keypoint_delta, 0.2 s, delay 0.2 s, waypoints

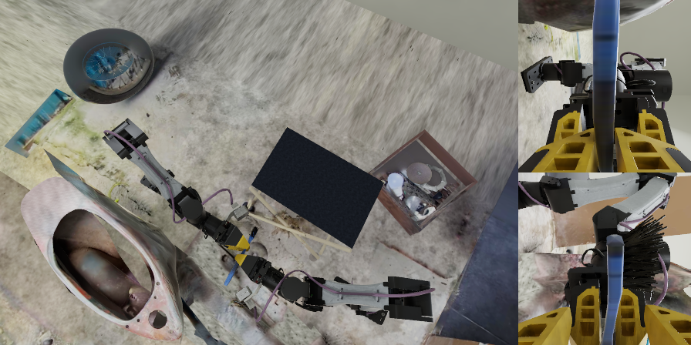R -40 1004 152, 86 0 -51, 0 -100 -1, 49. L -56 1005 117, -86 2 51, -3 -100 0, 11. Camera 1259, 0 93 35, 100 0 0

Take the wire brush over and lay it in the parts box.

R500500500500507500501498500 L502499498500513500500491500
